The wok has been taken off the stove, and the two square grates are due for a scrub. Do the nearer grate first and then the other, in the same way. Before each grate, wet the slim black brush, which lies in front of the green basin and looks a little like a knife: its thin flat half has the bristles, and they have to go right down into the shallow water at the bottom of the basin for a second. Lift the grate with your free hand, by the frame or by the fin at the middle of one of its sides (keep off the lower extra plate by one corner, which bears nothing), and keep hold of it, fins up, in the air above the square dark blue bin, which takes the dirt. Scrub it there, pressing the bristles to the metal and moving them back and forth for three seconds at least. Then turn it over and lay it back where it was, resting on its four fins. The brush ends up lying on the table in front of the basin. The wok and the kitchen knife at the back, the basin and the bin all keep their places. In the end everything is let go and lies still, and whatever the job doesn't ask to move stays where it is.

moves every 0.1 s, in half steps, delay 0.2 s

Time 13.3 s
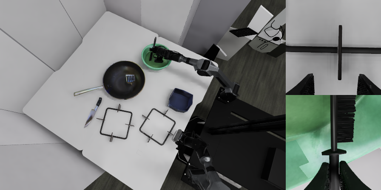C572 R523752431462563568409460485010 L558756256466592521554501584042

hold
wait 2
L498514504
L493528508
L488552516504500500495
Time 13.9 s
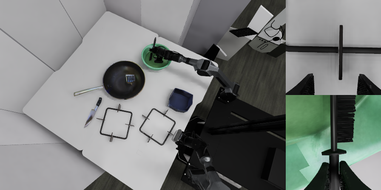C572 R523753430461563568409460485010 L558756256466592520554502584042

L484570521506500499495
L488570519505500497494
L491562517505500497495
L496546509504500495494
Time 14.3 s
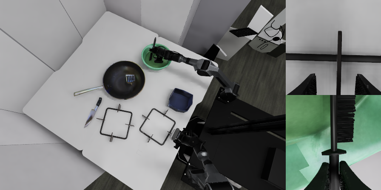C572 R523753430461563568409460485010 L555763259464591521554502584037

L498534501
L502520496500502496494
L504514491498502497494
L504510491498500497494
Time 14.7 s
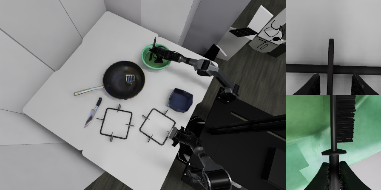C572 R523753430461563568409460485010 L554770262465591524554499584030

L506510490498500497494
L506510490
L506510490
L504508491
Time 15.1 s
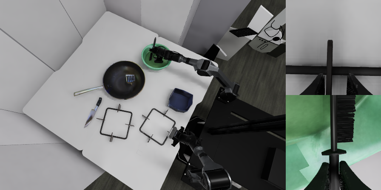C572 R523753430461563568409460485010 L554770262465591524554499584021

L501504495
hold
L500500500500500500495
L500500500500500500495
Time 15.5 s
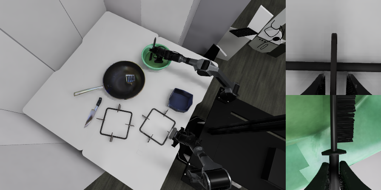C572 R523753430461563568409460485010 L554771261466591523554499584021

L500500500500500500494
L500500500500500500494
L500500500500500500495
L500500500500500500495
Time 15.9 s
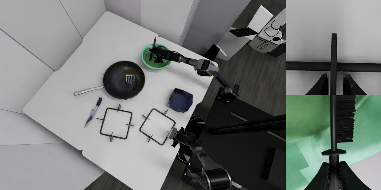C572 R523753430461563568409460485010 L554771261466591523554499584013

L500500500500500500495
L500500500500500500495
hold
hold
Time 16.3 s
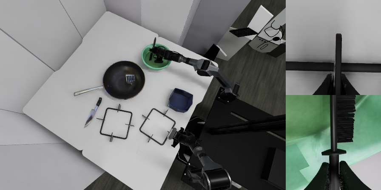C572 R523753430461563568409460485010 L554771261466591523554499584005

hold
L501490502503498501507
L501480502504496502500
L499458503507498508500
L494438506510498513500
